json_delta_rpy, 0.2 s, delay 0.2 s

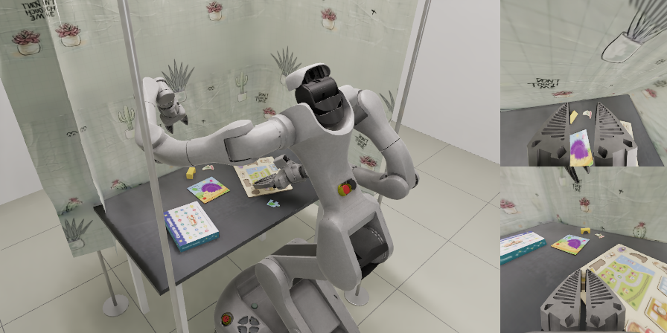R 369 -118 49, 75 39 -53, 46 -89 0, 10. L 696 63 274, 46 -42 -78, -23 -91 35, 64. Base. Camera -673 810 1103, 63 -54 -56, -65 -76 0

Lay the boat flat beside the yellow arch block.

{"right": {"position": {"x": 26.0, "y": 22.6, "z": 22.3}, "rotation": {"roll": 0.0, "pitch": 0.1, "yaw": 0.0}, "grip": 0.00}, "left": {"grip": 0.55}}
